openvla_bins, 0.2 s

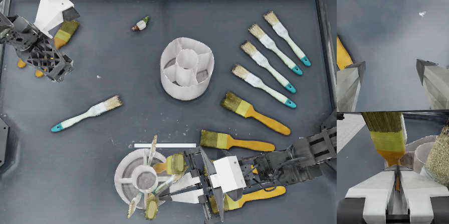R -8 170 690, -96 29 5, -26 -93 27, 0. L -258 -113 790, 19 16 97, 71 66 -25, 57. Camera 822, 0 -28 -96

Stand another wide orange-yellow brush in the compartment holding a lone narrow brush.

128 128 128 128 128 128 0 120 110 138 113 110 114 237
